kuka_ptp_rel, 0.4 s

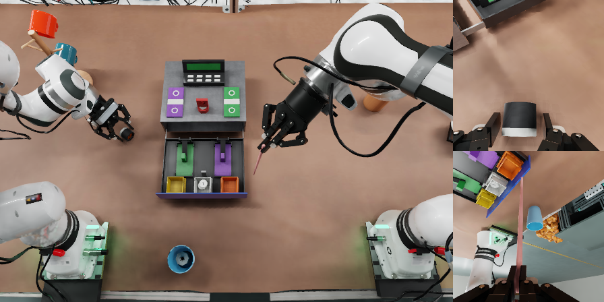R joints 9 -27 34 -138 68 101 67, 158 -61 385, -49 59 -64, -77 -64 0, 7. L joints 19 19 -23 -145 -32 142 150, 358 408 20, -30 -44 -85, -82 57 -1, 56. Camera -99 22 1033, 36 1 -93, 0 -100 -1

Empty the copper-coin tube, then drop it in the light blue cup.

R: GRIP(0.0)
L: PTP_REL {A1 0.15, A2 0.09, A3 -0.02, A4 0.23, A5 0.19, A6 -0.31, A7 -0.21}
L: GRIP(0.0)
